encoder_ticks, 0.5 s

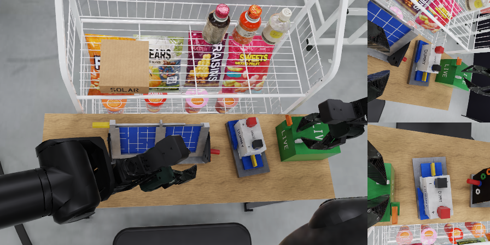R joints -42 -71 71 -114 -11 31 55, 366 -261 43, -2 32 -95, 100 4 0, 30. L joints 108 109 61 -133 54 15 4, 295 68 78, 27 -70 -67, -93 -36 1, 32. Camera 133 204 854, 31 -15 -94, -5 -99 14
1565,1244,2855,751,1921,2399,2672,30,3272,3283,2742,529,2667,2219,2090,32

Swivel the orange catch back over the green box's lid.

1491,1368,2900,794,2041,2460,2768,30,3272,3283,2742,529,2667,2219,2090,32
